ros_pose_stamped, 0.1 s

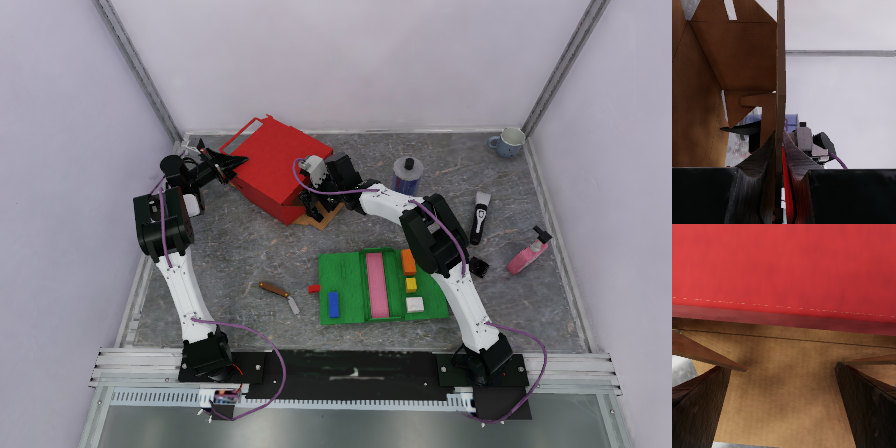R 463 99 23, 39 69 -61, 85 -52 -4, 86. L 543 302 124, 68 -73 0, 0 0 100, 2. Camera -153 -5 970, 50 4 -87, 2 -100 -4
right_pose: {position: {x: 0.4631, y: 0.0987, z: 0.0234}, orientation: {x: -0.787, y: -0.431, z: -0.376, w: 0.233}}
right_gripper: {position: 0.0862}
left_pose: {position: {x: 0.5428, y: 0.3018, z: 0.1238}, orientation: {x: 0.656, y: 0.260, z: 0.260, w: 0.659}}
left_gripper: {position: 0.0025}

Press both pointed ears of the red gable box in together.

right_pose: {position: {x: 0.4776, y: 0.1016, z: 0.0348}, orientation: {x: -0.793, y: -0.407, z: -0.401, w: 0.210}}
left_gripper: {position: 0.0000}
